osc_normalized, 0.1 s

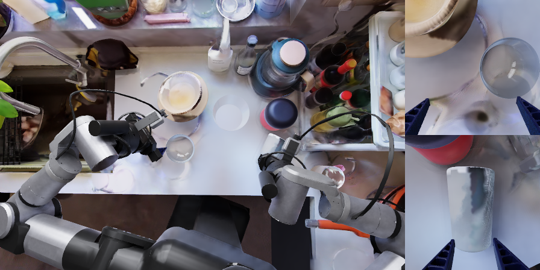R 323 -101 328, 31 -3 -95, -10 -100 0, 45. L 264 307 361, 24 -28 -93, -57 -82 9, 103. Camera 285 108 1149, 4 7 -100, 35 -94 -5

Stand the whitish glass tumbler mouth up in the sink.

[0.000, 0.000, 0.000, 0.000, 0.000, 0.000, 0.14, 0.005, -0.012, -0.005, 0.001, -0.009, -0.015, -1.00]
